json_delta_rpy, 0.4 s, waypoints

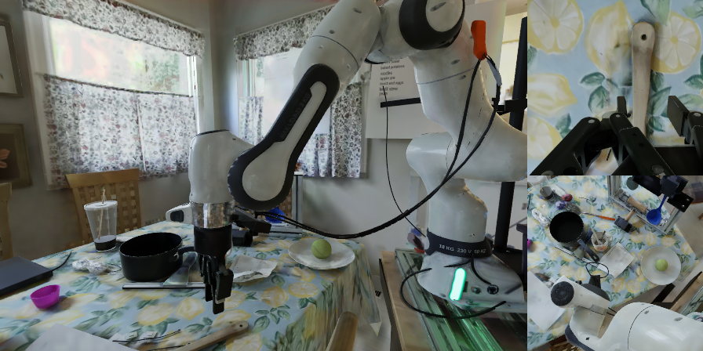R 510 283 85, 2 3 -100, -75 66 1, 45. Camera 262 710 423, 30 -94 -16, -95 -30 -2

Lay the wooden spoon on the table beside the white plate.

{"arm": {"position": {"x": 4.8, "y": 14.2, "z": -27.8}, "rotation": {"roll": -2.2, "pitch": 1.5, "yaw": -0.3}}}
